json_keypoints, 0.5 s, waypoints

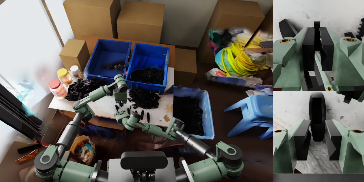R 472 142 21, 66 27 -70, 37 -93 0, 18. L 528 123 52, 0 0 -100, -9 -100 0, 6. Camera -117 36 1188, 56 -3 -83, -2 -100 1
{"right": {"points": [393.1, 109.9, 105.4, 465.3, 159.3, 21.1, 479.5, 124.1, 21.2]}, "left": {"points": [527.8, 122.0, 171.9, 526.6, 109.9, 51.9, 528.8, 135.3, 52.0]}}

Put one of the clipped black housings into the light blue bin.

{"right": {"points": [393.0, 109.9, 105.4, 466.1, 157.1, 21.1, 478.5, 126.2, 21.2]}, "left": {"points": [509.0, 149.7, 165.3, 511.6, 140.3, 45.3, 505.1, 160.1, 45.4]}}
